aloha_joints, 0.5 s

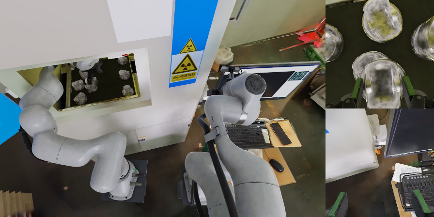R joints -2 -63 -7 -162 -3 127 -6, 349 -279 626, 46 1 -89, 3 -100 0, 86. L joints -96 -72 91 -106 90 86 -116, 570 522 401, -5 34 -94, 99 12 -1, 56. Camera -154 7 1365, 48 0 -88, 5 -100 2
[-1.668, -1.258, 1.591, -1.849, 1.579, 1.501, -2.018, 0.66, -0.036, -1.095, -0.124, -2.823, -0.047, 2.211, -0.097, 1.00]

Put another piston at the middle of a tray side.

[-1.641, -1.237, 1.530, -1.893, 1.544, 1.443, -2.060, 0.18, -0.036, -1.095, -0.124, -2.823, -0.047, 2.211, -0.097, 1.00]
